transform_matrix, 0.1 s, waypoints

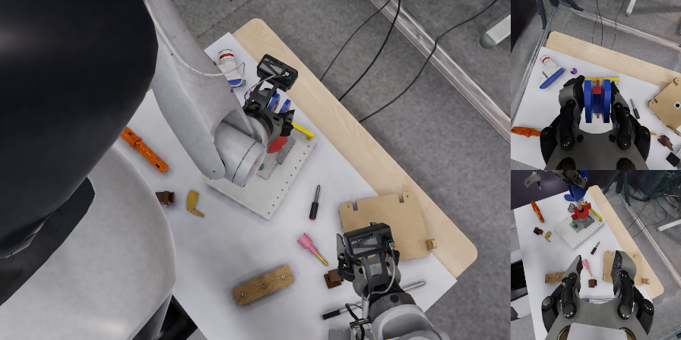R 354 -213 235, 36 77 -52, 90 -43 0, 54. L 425 67 186, 67 23 -71, 32 -95 0, 40. Camera 142 -192 1115, 17 20 -96, 76 -65 0
right matrix: 0.224 0.905 0.363 0.354 0.474 -0.426 0.771 -0.213 0.852 -0.001 -0.524 0.235; gripper: 0.054
left matrix: 0.669 0.324 0.669 0.425 0.232 -0.946 0.227 0.067 0.706 0.003 -0.708 0.186; gripper: 0.040

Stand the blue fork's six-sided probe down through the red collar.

right matrix: 0.222 0.905 0.362 0.354 0.476 -0.425 0.770 -0.213 0.851 0.001 -0.525 0.235
left matrix: 0.663 0.315 0.679 0.427 0.224 -0.949 0.222 0.066 0.714 0.005 -0.700 0.188; gripper: 0.000
